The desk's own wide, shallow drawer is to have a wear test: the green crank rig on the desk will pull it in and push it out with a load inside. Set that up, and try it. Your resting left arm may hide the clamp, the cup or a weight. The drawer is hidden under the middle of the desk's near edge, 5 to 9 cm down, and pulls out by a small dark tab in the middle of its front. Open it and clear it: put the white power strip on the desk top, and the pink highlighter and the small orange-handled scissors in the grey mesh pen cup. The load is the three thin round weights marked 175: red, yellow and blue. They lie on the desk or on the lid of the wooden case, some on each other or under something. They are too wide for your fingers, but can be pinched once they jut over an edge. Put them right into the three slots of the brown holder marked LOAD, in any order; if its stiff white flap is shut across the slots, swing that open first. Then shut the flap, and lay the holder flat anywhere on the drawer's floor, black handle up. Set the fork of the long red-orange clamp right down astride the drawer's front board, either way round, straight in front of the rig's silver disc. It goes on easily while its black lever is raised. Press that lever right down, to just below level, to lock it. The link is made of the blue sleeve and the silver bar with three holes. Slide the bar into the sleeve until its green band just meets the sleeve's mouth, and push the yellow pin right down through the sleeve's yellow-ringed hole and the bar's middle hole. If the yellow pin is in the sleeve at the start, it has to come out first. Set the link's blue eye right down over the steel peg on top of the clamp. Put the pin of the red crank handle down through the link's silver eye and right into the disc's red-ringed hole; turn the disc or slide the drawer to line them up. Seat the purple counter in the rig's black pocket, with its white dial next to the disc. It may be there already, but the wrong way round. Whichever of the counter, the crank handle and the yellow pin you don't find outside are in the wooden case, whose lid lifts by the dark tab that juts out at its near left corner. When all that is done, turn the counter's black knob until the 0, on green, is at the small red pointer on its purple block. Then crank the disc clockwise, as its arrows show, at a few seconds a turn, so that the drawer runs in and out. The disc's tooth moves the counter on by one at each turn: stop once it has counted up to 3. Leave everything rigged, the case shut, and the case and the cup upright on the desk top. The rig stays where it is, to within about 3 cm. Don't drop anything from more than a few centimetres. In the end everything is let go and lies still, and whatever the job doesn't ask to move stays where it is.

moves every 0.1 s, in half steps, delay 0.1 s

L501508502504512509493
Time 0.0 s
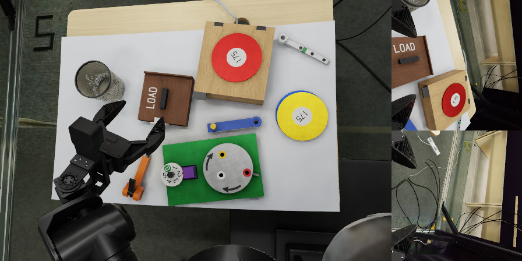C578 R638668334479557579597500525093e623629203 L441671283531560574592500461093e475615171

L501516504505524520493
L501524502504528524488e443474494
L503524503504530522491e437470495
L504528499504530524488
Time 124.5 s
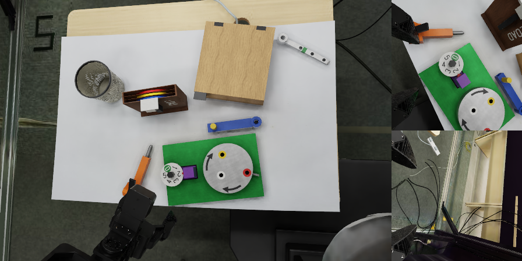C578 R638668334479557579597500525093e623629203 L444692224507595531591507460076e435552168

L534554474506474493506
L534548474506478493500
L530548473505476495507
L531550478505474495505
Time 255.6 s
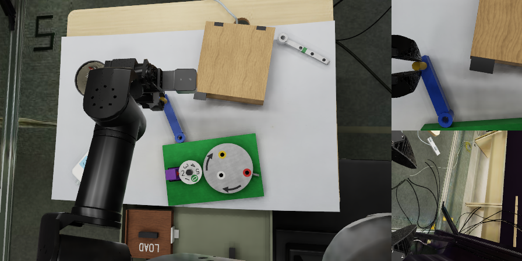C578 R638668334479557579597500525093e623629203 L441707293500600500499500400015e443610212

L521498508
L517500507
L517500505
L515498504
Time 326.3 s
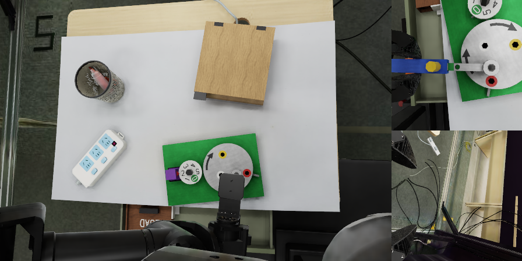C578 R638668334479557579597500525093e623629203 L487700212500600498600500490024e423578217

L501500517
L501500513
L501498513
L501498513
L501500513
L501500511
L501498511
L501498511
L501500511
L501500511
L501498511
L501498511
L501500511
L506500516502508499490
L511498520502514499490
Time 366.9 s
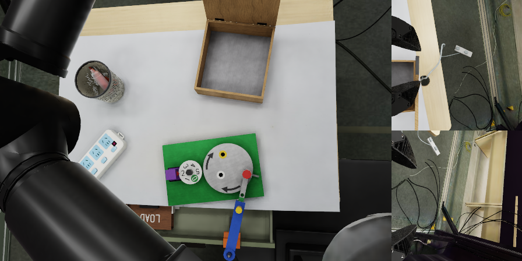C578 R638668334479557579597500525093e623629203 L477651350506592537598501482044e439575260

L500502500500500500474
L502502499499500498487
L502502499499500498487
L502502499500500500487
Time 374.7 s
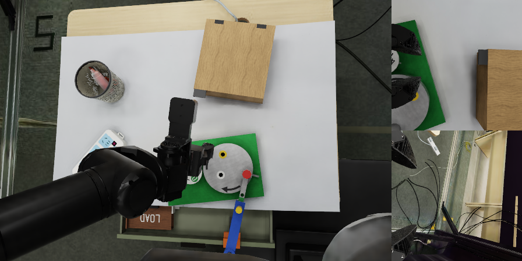C578 R638668334479557579597500525093e623629203 L465695257504598520597501477035e420562219

L488486455480518505500
L488486463484514504500
L494490484493508502500
L498492485494506500495
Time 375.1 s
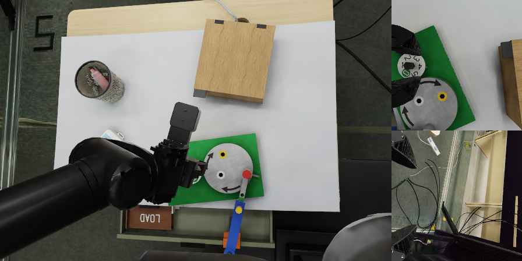C578 R638668334479557579597500525093e623629203 L463693251502599510595501469035e420560219

L497494481491508502495
L495494482491506502500
L499494487494504500500
L499494489494504500500
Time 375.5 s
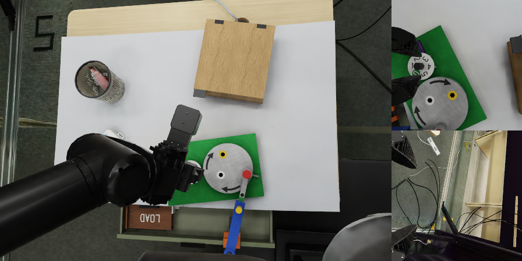C578 R638668334479557579597500525093e623629203 L461693247501600504594501465031e420559219

L499496489496504501500
L500496494496504501500
L498496491496504501500
L500496494498504501500
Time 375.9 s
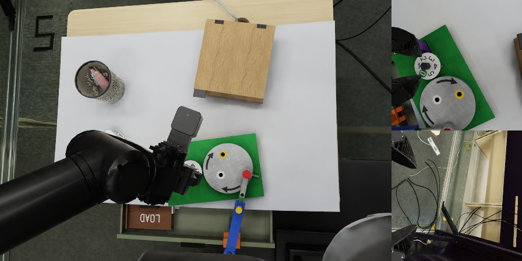C578 R638668334479557579597500525093e623629203 L460692244500600500593500462031e420559219

L502498494
L502498499
hold
hold
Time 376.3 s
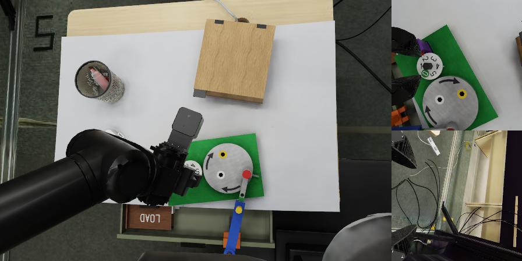C578 R638668334479557579597500525093e623629203 L460692244499600500592500461031e420560219

hold
L502518499
L502532499
L504536493497500497500
L504522495
L501518498
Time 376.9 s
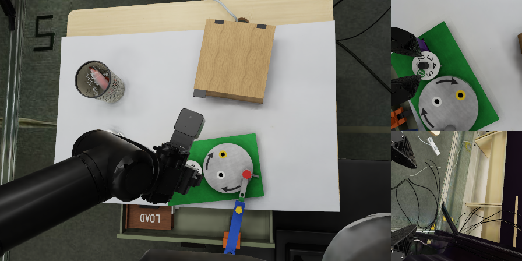C578 R638668334479557579597500525093e623629203 L460697244500600500592500461031e420563220

L501520496
L504520495
L504514495
L503512497
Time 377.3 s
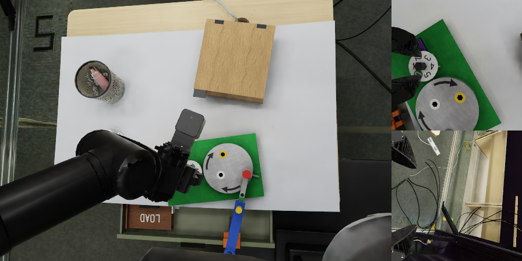C578 R638668334479557579597500525093e623629203 L461700244500600499592499461031e421566221

L501512496
L501512496
L501514496
L503514497
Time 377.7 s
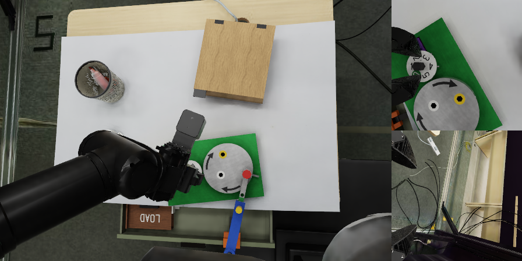C578 R638668334479557579597500525093e623629203 L460702244500600500592500461031e421567221

L504510495
L504504495500500500469
L501502496500500500469
L501502496498500499479
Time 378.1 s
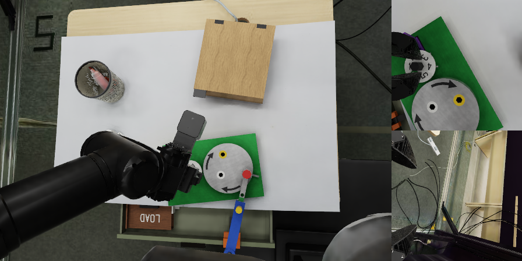C578 R638668334479557579597500525093e623629203 L461703244500600500592500461015e421568221

L501502496498500499486
L501502498500500500486
L501502498500500500486
L501502496
L501502496
L501502496
L501502496
L501502496
L501502496
L501502496
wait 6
L501502496500524500490
L501502496500548500490
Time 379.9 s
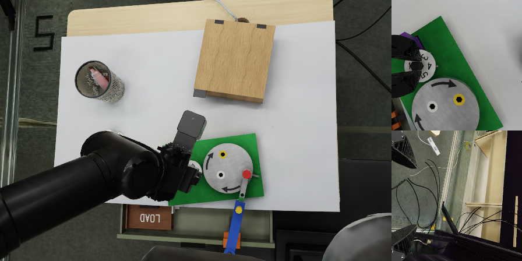C578 R638668334479557579597500525093e623629203 L461703244500600500589500454015e421568222

L501502496498556499490
L501502496498556499490
L501502498499554502490
L501502496499554502490
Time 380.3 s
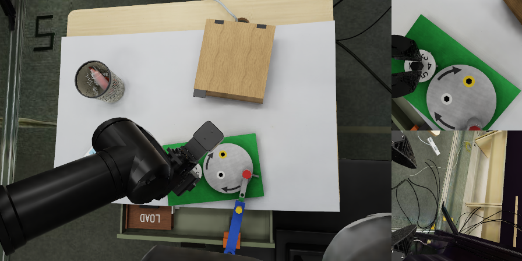C578 R638668334479557579597500525093e623629203 L461703244500600500563500422015e421569222

L501502496500556500490
L501502498500556500490
L501502498500554500490
L499502498500554500490
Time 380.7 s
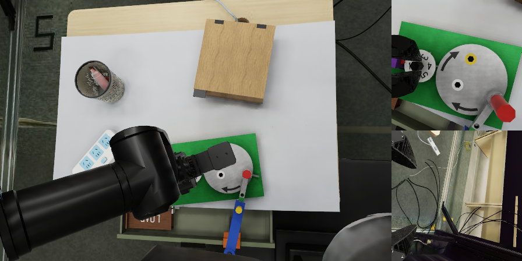C578 R638668334479557579597500525093e623629203 L461703244500600499520499402015e421569221

L499502498500554500490
L499502498500554500490
L499502498502554501490
L499502498502554501490
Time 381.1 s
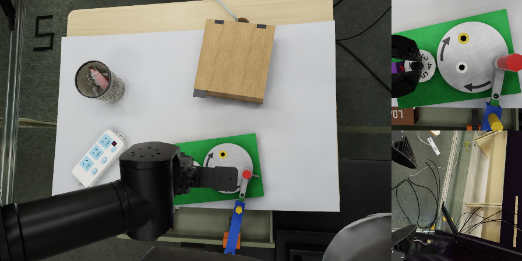C578 R638668334479557579597500525093e623629203 L461703244500600500479500402015e421568220

L499502498500556500490
L498502499500556500490
L498502499500554500490
L498502499500554500490
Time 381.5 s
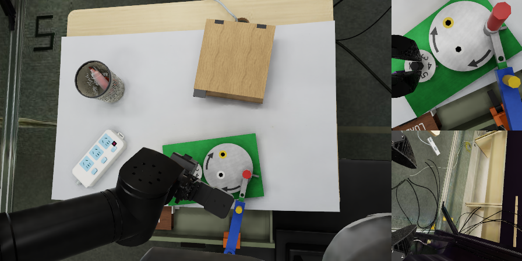C578 R638668334479557579597500525093e623629203 L461703243500600500445500417015e420566218

L498502499500554500490
L498502499500554500490
L499502502500530500490
L499502502500506500490
